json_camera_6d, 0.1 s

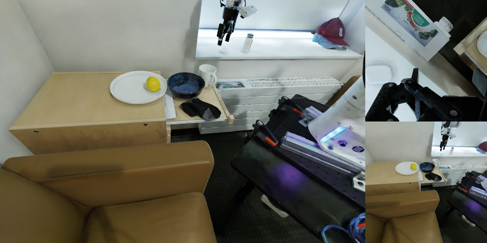R 222 -427 882, -7 70 71, -63 52 -58, 79. Camera 509, 6 -68 -73
{"arm": {"position": [0.222, -0.427, 0.882], "rotation": [0.777, 0.484, -0.403, -0.626, 0.519, -0.582], "gripper": 0.079}}

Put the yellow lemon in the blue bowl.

{"arm": {"position": [0.188, -0.365, 0.810], "rotation": [0.736, 0.520, -0.433, -0.674, 0.510, -0.534], "gripper": 0.079}}
